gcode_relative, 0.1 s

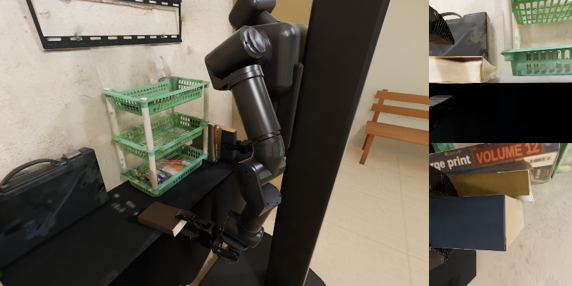R 305 -242 96, 99 -1 -15, -1 -100 0, 45. L 173 319 21, 99 17 -1, -2 3 -100, 71. Camera -294 745 680, 51 -73 -45, -82 -57 0

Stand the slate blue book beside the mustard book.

T1 G91 G1 X0.0 Y0.0 Z0.0 A0.0 B0.0 C0.0 S0.0
T2 G91 G1 X-0.2 Y0.1 Z0.3 A0.0 B0.0 C0.0 S69.5
